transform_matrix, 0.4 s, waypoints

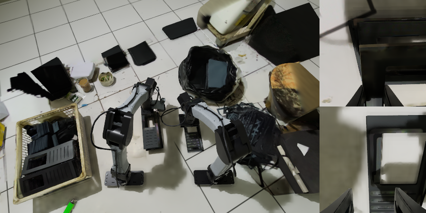R 273 -110 62, 2 2 -100, 7 -100 -1, 44. L 350 111 74, 0 0 -100, -100 -8 0, 19. Camera -85 28 963, 47 1 -88, -1 -100 -2
right matrix: 0.997 0.070 0.025 0.273 0.070 -0.997 0.016 -0.110 0.026 -0.014 -1.000 0.062; gripper: 0.044
left matrix: 0.082 -0.997 0.003 0.350 -0.997 -0.082 -0.005 0.111 0.005 -0.002 -1.000 0.074; gripper: 0.019

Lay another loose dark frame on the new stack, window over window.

right matrix: 0.998 0.061 -0.010 0.266 0.061 -0.998 0.001 -0.111 -0.010 -0.001 -1.000 0.030; gripper: 0.045
left matrix: 0.093 -0.996 -0.013 0.356 -0.996 -0.093 0.001 0.103 -0.002 0.013 -1.000 0.047; gripper: 0.006
